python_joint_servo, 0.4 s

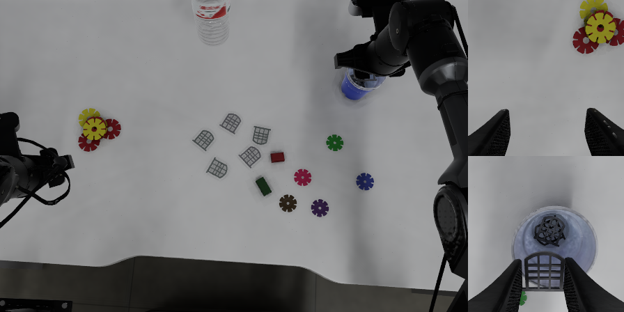R joints 5 123 -101 0 63 1, 462 -227 118, 16 4 -99, 15 -99 -1, 29. L joints -13 74 -40 12 49 -40, 240 295 143, 23 10 -97, 36 -93 -1, 57. Camera 104 -22 874, 24 2 -97, 7 -100 0
right.servo_j([0.092, 2.149, -1.758, -0.007, 1.105, 0.019])
right.gripper.move(0.029)
left.servo_j([-0.222, 1.285, -0.704, 0.215, 0.855, -0.693])
left.gripper.move(0.057)

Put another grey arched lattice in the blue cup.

right.servo_j([0.083, 2.141, -1.765, -0.014, 1.098, -0.003])
right.gripper.move(0.018)
